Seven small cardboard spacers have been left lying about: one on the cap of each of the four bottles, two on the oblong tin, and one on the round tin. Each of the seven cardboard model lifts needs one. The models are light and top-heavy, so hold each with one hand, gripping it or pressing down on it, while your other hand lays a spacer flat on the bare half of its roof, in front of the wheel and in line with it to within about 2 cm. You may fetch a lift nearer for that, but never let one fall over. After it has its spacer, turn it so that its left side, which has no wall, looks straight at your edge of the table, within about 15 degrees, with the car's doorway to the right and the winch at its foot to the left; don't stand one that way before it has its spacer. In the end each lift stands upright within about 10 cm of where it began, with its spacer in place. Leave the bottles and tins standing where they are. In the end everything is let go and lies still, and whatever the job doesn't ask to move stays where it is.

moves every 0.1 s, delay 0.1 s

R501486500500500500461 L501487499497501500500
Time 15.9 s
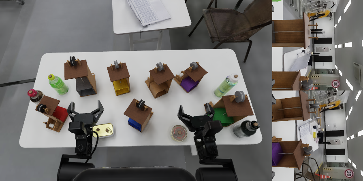C565 R558677324488507599599505512107e564654185 L442676327492494600600502508107e441658189

R501471500500500500461 L501475499495502500500
R503462499501500500470e527492493 L503475497493503500479e474495489
R504462498501500499489e535490494 L504486496489504500479e465495494
R501471498 L507491497491505500484
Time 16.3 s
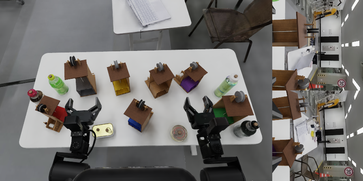C565 R559664324489507599599505511069e570652183 L442669327496508600600502504089e435657187

R505472496 L507492497491505500500
R514470494499499500500e530487495 L508496496488505500500e471496506
R514473495e533486496 L505492498491504501500e467496509
R516477494499498497500 L509492498489506502500
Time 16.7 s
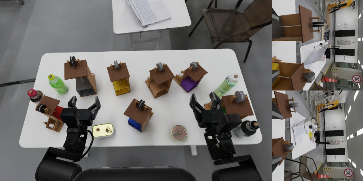C565 R563653322488508599599505512068e580648181 L445668325502523597600501497086e427656188

R521478491498497499500 L512493497485506501500
R526476490498497498500 L512487499485506502500
R527478490497497498500 L512486500486506502500e492507541
R529483490496495498500 L514486500486506502500e498508549
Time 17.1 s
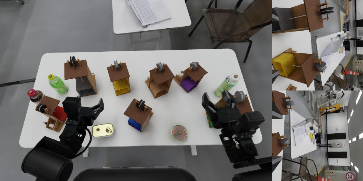C565 R571645318483512598598506517068e588642178 L452668323511547588599500487086e424658200

R532488489496494497500 L514488500486506504500
R535495488494494496500 L517485502486506503500
R535501487493493496500 L519486502486506503500
R534509488493492496500 L517486505487505504500
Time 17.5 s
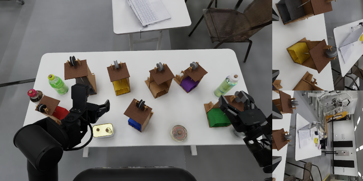C565 R583642314472520594596505528068e596635176 L460664321517565574598500478086e425659220

R532516489493492496500 L518493499481506506500e467473570
R530521490493492496500 L524491496478508507500e449456578
R528522491493492496500 L526490496474509509500e435434585
R528523491492491495500 L524494493472508512500e438418589
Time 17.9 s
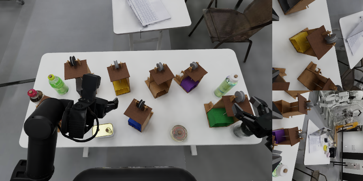C565 R595650310461531587592504540068e604629177 L472661320523576561595496468086e415648240

R527522491492490495500 L518499494472506515500e456411585
R527522491493490495500 L516500497476505516500e483418573
R527523491492490494500 L521497501482506514500e509433559
R527524491492489494500 L526494502487507511500
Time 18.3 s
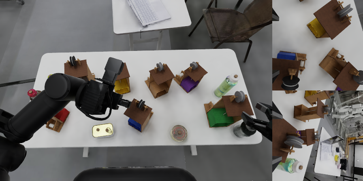C565 R605659306451543576585502553068e611623181 L482661317515595528592498460086e406623267

R526523491492488493500 L530495500488506509500
R524522492493489493500 L529498500489505508500e535463531
R520517494494491494500 L523499501491504507500
R516514496495493495500 L517500502493503506500
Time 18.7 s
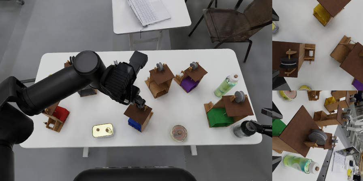C565 R615668302444555563575501566068e617618187 L494660316506599509588499453086e418609280

R509507498497495497500 L510500501496502503500
R507506498498496498500 L508501501498502502500e512478508
R507507498498495497500 L509502500497501503500e513475509
R508507498498496497500 L507499502498501504500
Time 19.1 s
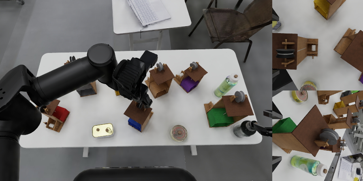C565 R618671301443559557571501571068e619616191 L498661315504600503587499451086e425603284

R506505499498497498500 L507500501498501503500
R505505498498497498500 L506501501498501502500e513483505
R505504499498496498500 L507501500498501502500e513479505
R506504499498497498500 L504499503499501503500
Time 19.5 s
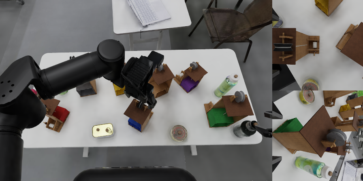C565 R620673300441562552567501575068e621615194 L502662315500600499586500449086e431597287

R506504499499497498500 L505500501498501502500
R503502499 L503500501
Le503490501
Le501491501
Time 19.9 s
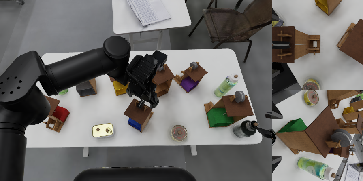C565 R622674299441564550565500576068e622615196 L503662315499600496586499448086e435594287

L499499502
hold
hold
hold
